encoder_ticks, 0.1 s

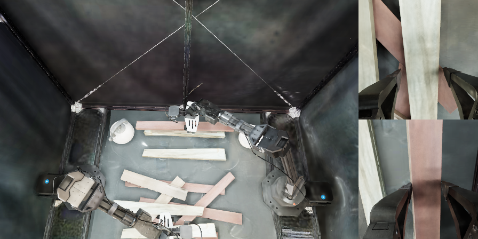R joints -37 32 -18 10 64 -40, 297 -10 96, -1 27 -96, 100 0 -1, 41. L joints -27 23 13 12 44 -38, -180 47 39, 3 -26 -97, -100 -7 -1, 62. Camera -190 11 1251, 41 1 -91, 3 -100 0
1631,2414,1843,2158,2778,1597,41,1740,2304,2194,2185,2552,1612,62

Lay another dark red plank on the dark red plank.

1631,2416,1844,2156,2778,1597,28,1739,2303,2201,2186,2550,1612,63
